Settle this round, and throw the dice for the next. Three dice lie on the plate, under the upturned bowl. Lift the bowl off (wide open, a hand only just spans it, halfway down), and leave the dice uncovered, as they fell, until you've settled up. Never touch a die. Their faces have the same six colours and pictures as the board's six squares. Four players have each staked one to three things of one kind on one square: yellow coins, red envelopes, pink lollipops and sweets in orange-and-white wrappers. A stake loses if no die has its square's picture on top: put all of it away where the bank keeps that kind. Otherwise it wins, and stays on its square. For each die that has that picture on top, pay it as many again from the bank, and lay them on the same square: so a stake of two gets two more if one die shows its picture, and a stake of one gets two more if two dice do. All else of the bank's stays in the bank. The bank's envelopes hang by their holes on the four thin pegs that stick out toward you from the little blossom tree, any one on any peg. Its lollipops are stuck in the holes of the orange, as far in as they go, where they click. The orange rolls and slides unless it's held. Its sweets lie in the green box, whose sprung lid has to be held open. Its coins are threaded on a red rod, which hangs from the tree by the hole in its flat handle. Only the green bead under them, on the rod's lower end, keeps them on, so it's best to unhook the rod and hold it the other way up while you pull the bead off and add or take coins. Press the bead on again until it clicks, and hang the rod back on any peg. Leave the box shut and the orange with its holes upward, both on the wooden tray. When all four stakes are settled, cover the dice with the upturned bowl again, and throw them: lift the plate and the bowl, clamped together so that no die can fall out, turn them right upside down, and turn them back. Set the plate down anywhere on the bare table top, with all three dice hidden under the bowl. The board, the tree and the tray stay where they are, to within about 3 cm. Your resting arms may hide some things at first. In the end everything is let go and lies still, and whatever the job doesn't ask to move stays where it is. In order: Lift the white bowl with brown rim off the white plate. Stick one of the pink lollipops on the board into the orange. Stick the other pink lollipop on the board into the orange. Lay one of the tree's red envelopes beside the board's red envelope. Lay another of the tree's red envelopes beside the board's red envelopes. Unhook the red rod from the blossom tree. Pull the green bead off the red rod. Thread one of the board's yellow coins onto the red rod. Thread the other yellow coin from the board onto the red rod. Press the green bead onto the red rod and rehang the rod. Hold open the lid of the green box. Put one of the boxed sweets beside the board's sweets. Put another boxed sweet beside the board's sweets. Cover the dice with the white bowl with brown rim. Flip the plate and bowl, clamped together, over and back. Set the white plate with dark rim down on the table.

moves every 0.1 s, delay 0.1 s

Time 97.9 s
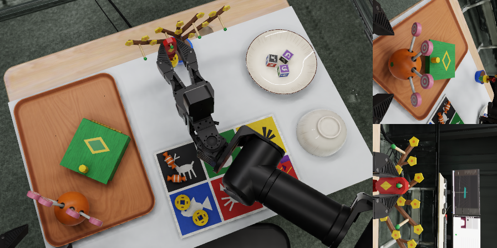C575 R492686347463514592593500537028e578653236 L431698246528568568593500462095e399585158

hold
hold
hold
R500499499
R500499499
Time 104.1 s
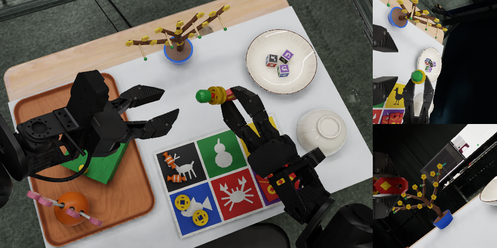C575 R524677315449500586439570464027e616641205 L495661305567562541555495417043e389623224

R503502500495500508490 L518485508496506505500
R502501500498501503490 L514488507497505505500
R501502500e493504492 L513492505497505505500
Re492504491 L511492505497504504500
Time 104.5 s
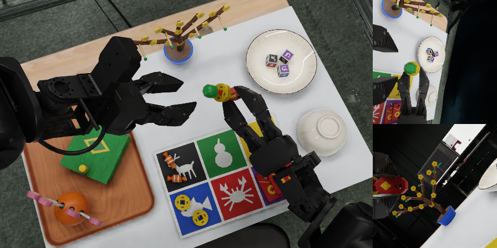C575 R525677315449501586434564461027e616641203 L501657307565569531549493413043e397627239

L508494504497503503500
L507494504498503502500e505488520
L505496502499502502500e499484515
L503498504499502503500
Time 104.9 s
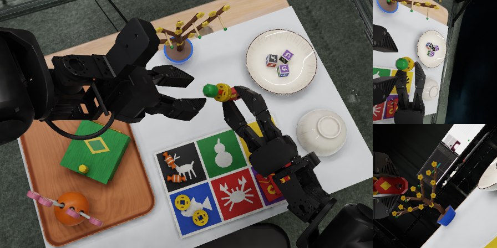C575 R525677315450500586434564461028e614642201 L505655308564573525545491411043e402626250

L505498502498502502500
Re494503493 L506497502498502502500
Re493503493 L504498501e499484512
L501498502e494485506
